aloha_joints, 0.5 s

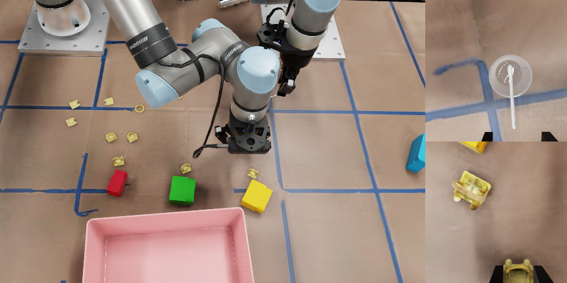R joints 128 -53 91 -128 -90 38, 440 139 20, -1 0 -100, 0 -100 0, 24. L joints -86 -74 -145 -52 89 105, 294 256 84, 0 -3 -100, -98 18 0, 36. Camera 866 16 804, -49 6 -87, 2 100 6
[-1.500, -1.283, -2.529, -0.904, 1.552, 1.827, 0.41, 2.235, -0.932, 1.596, -2.241, -1.578, 0.659, 0.27]

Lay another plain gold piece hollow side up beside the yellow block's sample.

[-1.500, -1.283, -2.529, -0.904, 1.552, 1.827, 0.42, 2.236, -0.941, 1.595, -2.232, -1.579, 0.660, 0.41]
